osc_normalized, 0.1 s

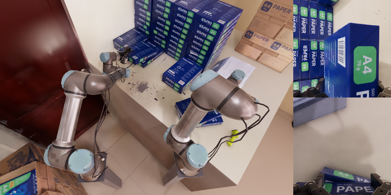R 422 -609 77, 0 0 -100, -94 -35 0, 88. L 910 61 129, 61 -63 -49, -33 36 -87, 88. Camera -190 -11 1082, 56 -4 -83, -5 -100 1

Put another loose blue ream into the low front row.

[-0.013, 0.030, 0.000, 0.000, 0.000, 0.000, -1.00, 0.026, -0.026, -0.010, 0.000, 0.000, 0.000, -0.99]
